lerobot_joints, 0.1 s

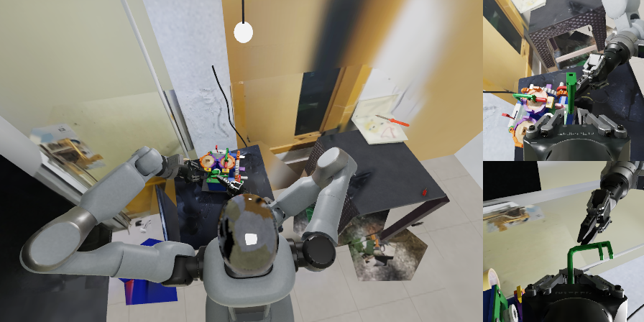R joints -153 -63 67 126 16 -25 77, 385 94 257, 58 76 28, 5 -38 93, 10. L joints 66 45 -33 -121 -81 6 46, 376 140 304, 24 -58 -78, -97 -6 -25, 23. Camera -173 16 1247, 54 -3 -84, -8 -100 -2
{"right_j1.pos": -153.4, "right_j2.pos": -63.5, "right_j3.pos": 66.5, "right_j4.pos": 126.4, "right_j5.pos": 16.2, "right_j6.pos": -24.8, "right_j7.pos": 76.9, "right_grip.pos": 9, "left_j1.pos": 66.2, "left_j2.pos": 45.3, "left_j3.pos": -33.1, "left_j4.pos": -121.2, "left_j5.pos": -81.1, "left_j6.pos": 6.3, "left_j7.pos": 46.3, "left_grip.pos": 22}

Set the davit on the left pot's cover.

{"right_j1.pos": -153.4, "right_j2.pos": -63.5, "right_j3.pos": 66.5, "right_j4.pos": 126.4, "right_j5.pos": 16.2, "right_j6.pos": -24.8, "right_j7.pos": 76.9, "right_grip.pos": 0, "left_j1.pos": 67.7, "left_j2.pos": 45.6, "left_j3.pos": -34.0, "left_j4.pos": -121.5, "left_j5.pos": -81.2, "left_j6.pos": 6.1, "left_j7.pos": 45.0, "left_grip.pos": 21}
